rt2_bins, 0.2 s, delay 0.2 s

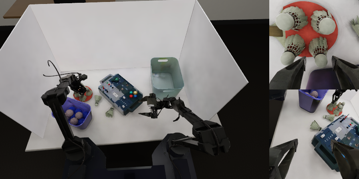R 218 -82 234, 17 84 -52, 96 -3 26, 70. L 441 373 91, 2 0 -100, -57 -82 -1, 49. Camera -186 -22 1054, 55 -3 -83, -6 -100 0

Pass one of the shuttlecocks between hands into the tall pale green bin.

0 128 128 129 129 127 129 1 128 128 128 128 128 129 226
